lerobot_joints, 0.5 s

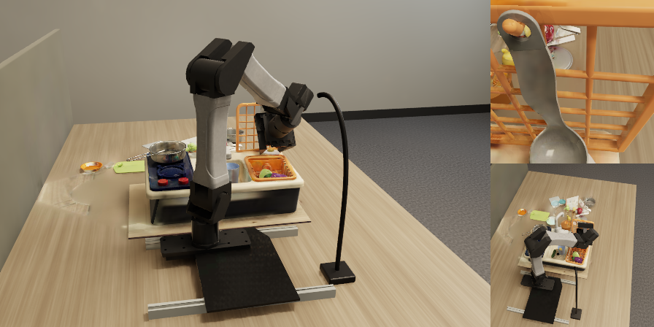R joints -51 92 56 -13 -44 -39, 311 -234 117, 83 6 -55, 7 -100 0, 53. Camera -903 115 597, 90 -20 -38, -22 -98 1
{"j1.pos": -51.4, "j2.pos": 92.3, "j3.pos": 55.5, "j4.pos": -12.8, "j5.pos": -43.6, "j6.pos": -38.8, "grip.pos": 72}

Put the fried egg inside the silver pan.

{"j1.pos": -51.4, "j2.pos": 92.3, "j3.pos": 55.5, "j4.pos": -12.8, "j5.pos": -43.7, "j6.pos": -38.7, "grip.pos": 57}
